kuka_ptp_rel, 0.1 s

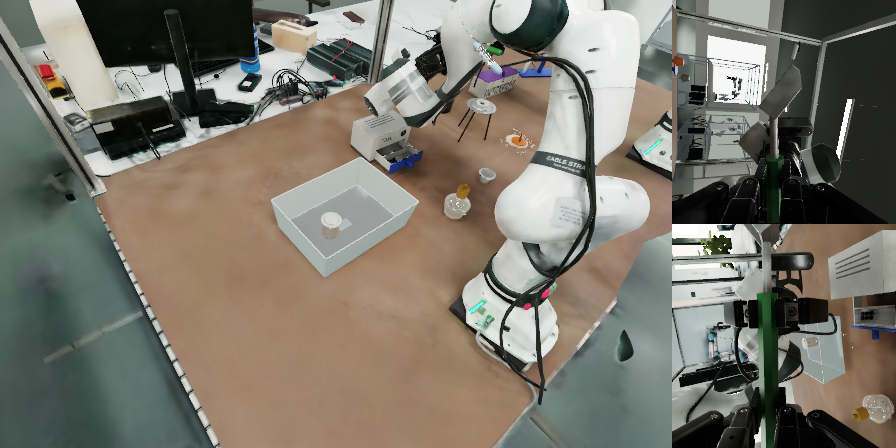R joints 34 24 13 -98 93 142 -19, 481 124 370, 4 94 -33, -13 -32 -94, 17. L joints -31 33 19 -112 -118 73 45, 559 121 360, -3 -93 36, 12 35 93, 16. Camera -57 1133 788, 48 -45 -76, -62 -78 7

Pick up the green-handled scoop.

R: PTP_REL {A1 0.05, A2 0.00, A3 -0.05, A4 0.02, A5 0.01, A6 -0.01, A7 -0.01}
R: GRIP(0.0)
L: GRIP(56.1)
